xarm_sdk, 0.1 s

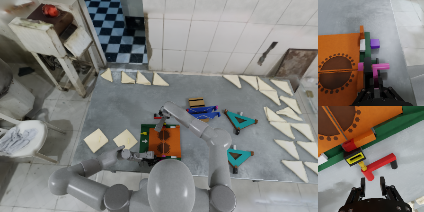R 569 5 68, 26 12 -96, 37 91 21, 29. L 248 52 29, -2 -83 -56, -100 3 0, 9. Camera 14 45 1227, 49 -1 -87, -1 -100 0
right.set_servo_cartesian([568.7, 5.3, 68.5, 167.7, 11.1, 155.5])
right.set_gripper_position(349)
left.set_servo_cartesian([248.4, 51.8, 29.2, -180.0, -56.0, -91.7])
left.set_gripper_position(108)

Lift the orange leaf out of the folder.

right.set_servo_cartesian([553.2, 5.7, 70.9, 164.0, -3.5, 140.3])
right.set_gripper_position(287)
left.set_servo_cartesian([248.3, 51.9, 29.3, -180.0, -56.0, -91.7])
left.set_gripper_position(0)
